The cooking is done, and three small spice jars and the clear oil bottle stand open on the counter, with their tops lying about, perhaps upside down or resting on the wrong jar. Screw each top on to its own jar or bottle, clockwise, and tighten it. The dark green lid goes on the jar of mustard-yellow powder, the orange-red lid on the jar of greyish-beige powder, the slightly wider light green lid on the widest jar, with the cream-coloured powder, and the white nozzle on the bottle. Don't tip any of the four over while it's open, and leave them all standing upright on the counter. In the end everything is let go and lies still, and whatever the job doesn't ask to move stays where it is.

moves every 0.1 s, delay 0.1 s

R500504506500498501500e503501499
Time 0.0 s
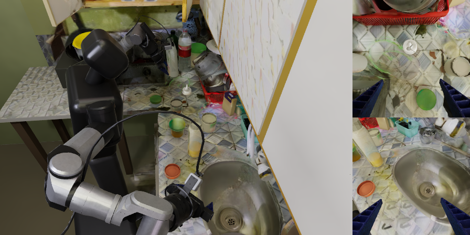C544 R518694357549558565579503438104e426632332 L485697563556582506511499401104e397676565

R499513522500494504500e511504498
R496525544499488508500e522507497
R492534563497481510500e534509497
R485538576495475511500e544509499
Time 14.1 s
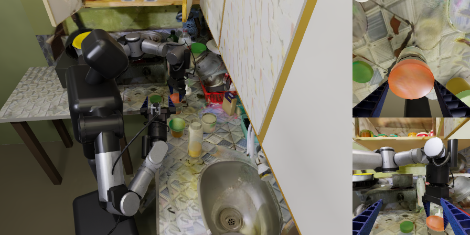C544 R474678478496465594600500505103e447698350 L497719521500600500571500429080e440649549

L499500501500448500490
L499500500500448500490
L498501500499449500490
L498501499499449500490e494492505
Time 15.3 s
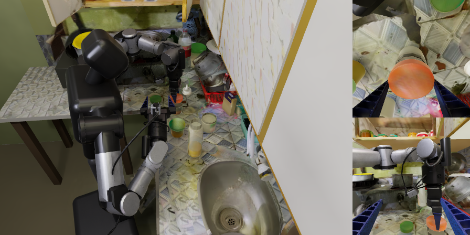C544 R474678478496465594600500505103e447698350 L497719521500600500516500599080e436645552

hold
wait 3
R502501501499501500500e501500500
R507504505499503501500e503502503
R514507511499505502500e505506508
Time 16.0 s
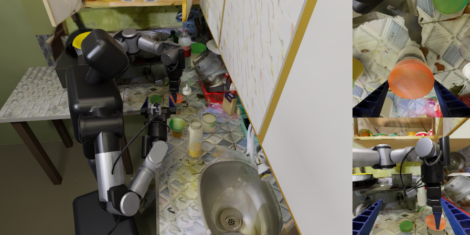C544 R476678478498466594600500502103e448699351 L496719521500600500513500599080e436645552

R520512518498507504500e508510513
R525516523496508505500e510512517
R526520527495509506500e512513521
R527523530495511507500e514514524
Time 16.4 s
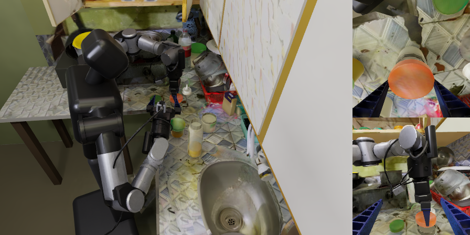C544 R485683486509470595599506492103e451702356 L496719521500600500513500599080e436645552

R525527533494511507500e515514527
R521530535493510507500e517513530
R518531536491510506500e518511533
R513532537490509505500e518509535
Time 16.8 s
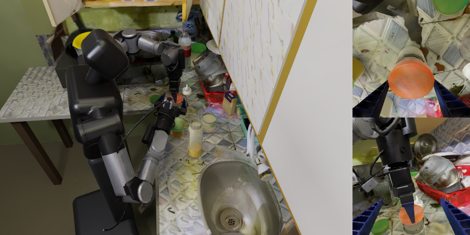C544 R496695499528481594596515475103e457708367 L496719521500600500513500599080e436645552

R507532536489508504500e518507536
R503531533489508502500e517505536
R499528530489507500500e516502535
R497526526489506499500e514500534
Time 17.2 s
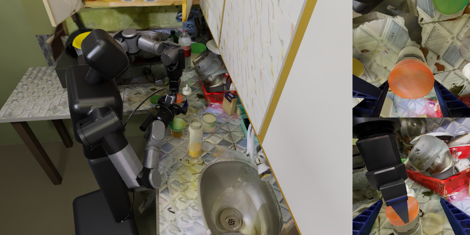C544 R500707512541497591591514460103e465710381 L496719521500600500513500599080e436645552

R495522522489506498500e512499531
R494518518490505497500e511498529
R494514514492504497500e509497525
R496511510494504497500e507497520
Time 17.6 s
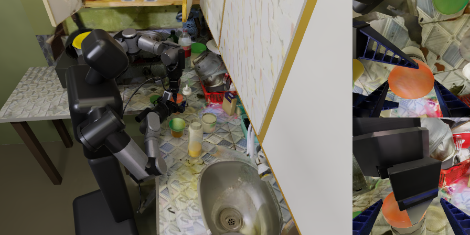C544 R499716520549509587587506451103e469710393 L496719521500600500513500599080e436645552

R496507507495502497500e504498515
R496504504497501498500e502499509
R498502502e501499504
R499501501
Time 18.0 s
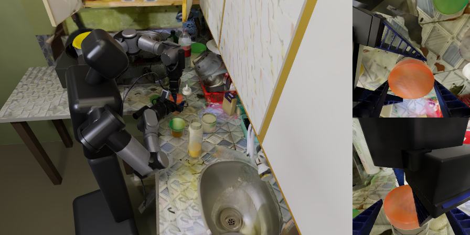C544 R498718523552512585585500448103e471709398 L496719521500600500513500599080e436645552

hold
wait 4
R501510501e498501500
R503530502e493505501
R501548502e488508502
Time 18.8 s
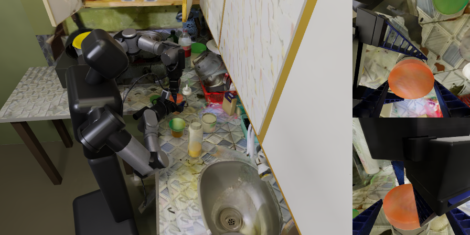C544 R499722524552511585585501448103e470710399 L496719521500600500513500599080e436645552

R499545501e489507502
R498524500e494503501
R499506500
hold
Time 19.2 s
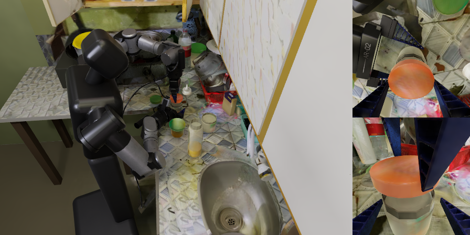C544 R499733524552512584585500447103e468711399 L496719521500600500513500599080e436645552

hold
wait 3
R499500500500500500460
R499500500500500500460
R499500500500500500460
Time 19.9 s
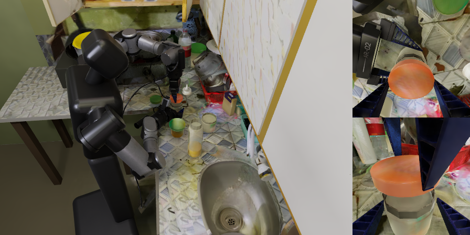C544 R498733524552512585585500448082e468711399 L496719521500600500513500599080e436645552

R500500500500500500460
R500500500500500500460
R500500500500500500460
hold
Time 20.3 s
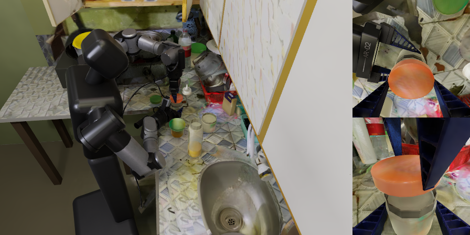C544 R498733524552512585585500448075e468711399 L496719521500600500513500599080e436645552

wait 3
L501506499
L502512498
L501515497
L501510498
L500511499
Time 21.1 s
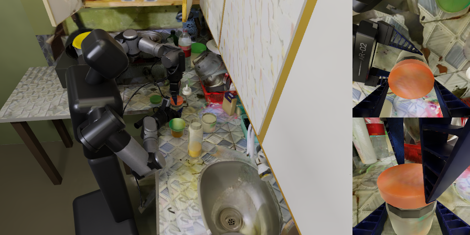C544 R498733524552512585585500448075e468711399 L497724521500600500513500599080e437647552

L501513499
L500515499
R500500500500500500507 L501508499500517500490
L500507499500534500490
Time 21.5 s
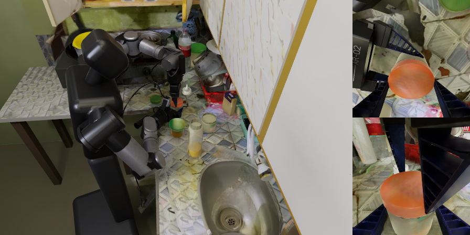C544 R498733524552512584585500447075e468711399 L497727521500600500518500598080e437648552

L500506500500539500490
R498500501e505497501 L499506500500539501490
R498500501e505497501 L498506499500539501490
R498499501 L497506499500540501490
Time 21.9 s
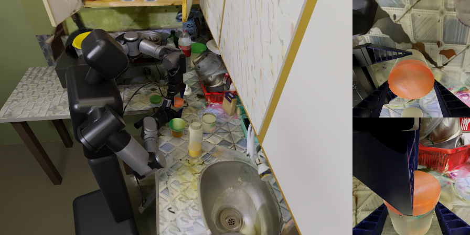C544 R499733523553512584585500447074e468711399 L498727521502600500574499568079e437649551

R498499501 L497506498500540502490
R498499501 L497506498500539502490
R498499501 L497505499500539501490
R498499501 L497505499500539501490
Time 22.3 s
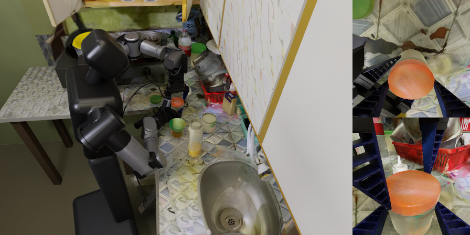C544 R499733524552512584585500447074e469711399 L498727521501600500598499522079e438650551

L499502498500539501490
L501500497500539501490
L501500497500540500490
L501500498499540500490
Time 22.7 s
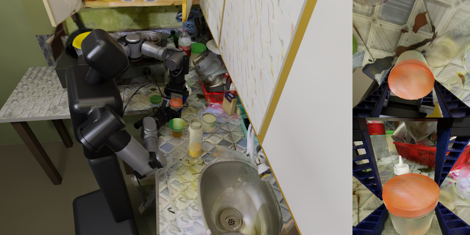C544 R498733524552512585585500448074e469711399 L497729521500600501590500456080e440651549

L500500498499539500490
L500500498500539500490
L501500497500540500490
L501500497500539500490
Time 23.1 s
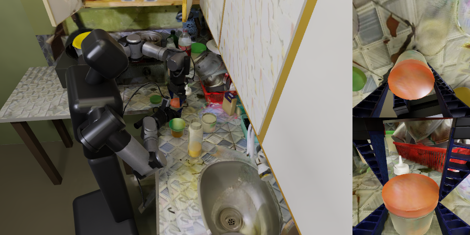C544 R498733524552512585585500448074e469711400 L497729521500600500550500413080e441651548

L500500498500539500490
Re505497501 L500499498500540501490
Re505497501 L500499498500540501490
L500500498500539500490
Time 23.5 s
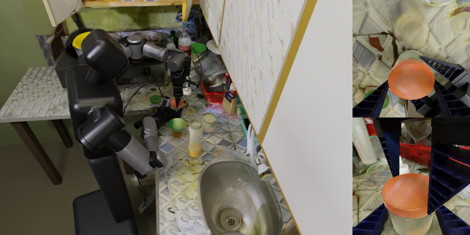C544 R498733524552512584585500447075e470710400 L497728521500600500493500400080e442652547

L500500498500540500490
L500500498500540500490
R499500500500500500490 L500500498500537500490
L500500498500534500490
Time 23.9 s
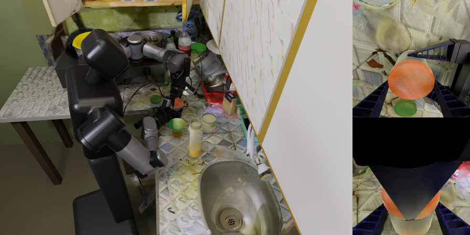C544 R498733524552512584585500447075e470710400 L497728521500600500445500416080e442651547

L500500498500519500490
R499500501500499500504 L500500498500505500490
R499500501500499500530 L500500498500501500514
R499500501500499500530 L500500498500501500513
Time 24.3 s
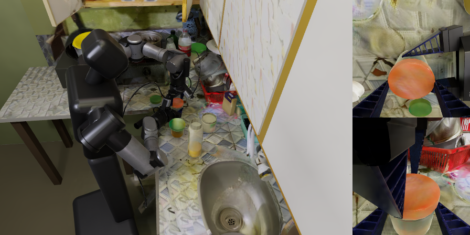C544 R498733524552512585585500448079e470710400 L497728521500600500428500430079e442651547

R500501500500500500520 L500500498500501500512
R501502499
R501503499
R501503499
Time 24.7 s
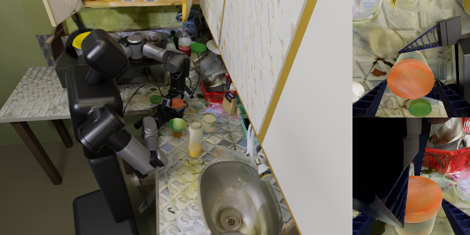C544 R498733524551511585586500448103e470710400 L497729521500600500428500431091e442651547

R501503499
R500498496 L500494499
R498493493 L500487500
R497490492 L500484500
R496489492 L501483500
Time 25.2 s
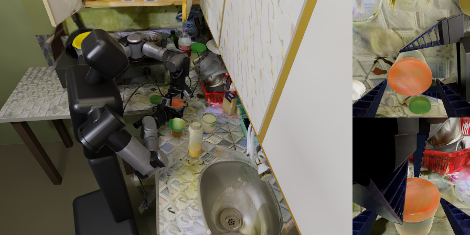C544 R497730523551511585586500448103e471709399 L497726521500600501427500431091e442650547

R497489492 L501484499
R497489492 L501483500
R497490492 L501484500e499485499
R496490493 L501483501e499484499
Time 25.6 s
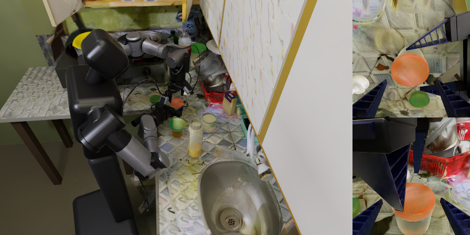C544 R496725520551511585586500448103e472708396 L497720520500600500427500431091e442647547

R498494495 L501489502
R500499497 L500495502500499500513
R501502498 L500499501499500500513
R501503498 L500499501499500500508
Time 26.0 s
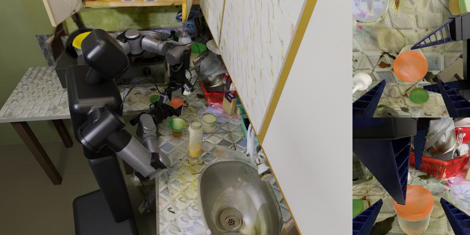C544 R495722519551511585586500448103e473708395 L497716520500600501427501432098e442644546

R501503499
R501503499
R501503499
R501503499
R501503499
R501502499
